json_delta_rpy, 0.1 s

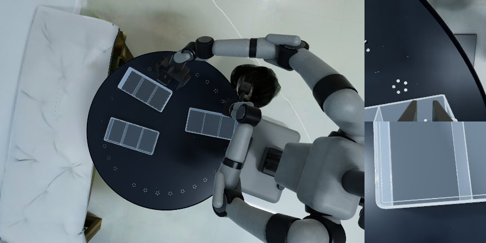R 546 -158 77, 15 57 -81, 97 -26 0, 89. L 251 -141 82, -8 -18 -98, -100 0 8, 9. Camera 419 40 1216, 2 -5 -100, -94 -34 0

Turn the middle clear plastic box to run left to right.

{"left": {"position": {"x": -1.5, "y": -1.9, "z": -0.6}, "rotation": {"roll": 0.3, "pitch": 0.1, "yaw": -0.1}, "grip": 0.11}}
